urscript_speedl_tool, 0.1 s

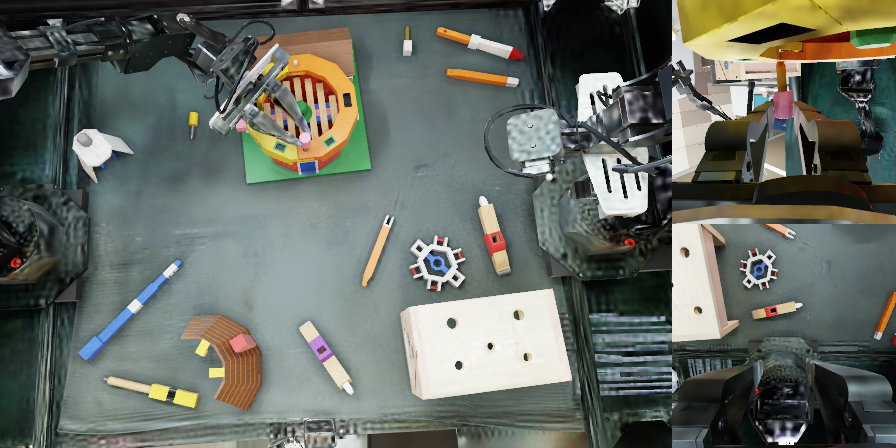R 285 619 206, -4 100 0, -6 -1 100, 39. L -50 749 309, 76 24 -60, 63 -5 78, 15. Camera 901, 0 97 23, 100 0 0

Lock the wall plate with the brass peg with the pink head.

speedl(in_tool([0.000, 0.000, 0.000, 0.00, 0.04, 0.03]), a=5) # right
rq_move(97) # right
speedl(in_tool([-0.003, -0.001, -0.003, 0.00, 0.00, 0.00]), a=5) # left
rq_move(255) # left
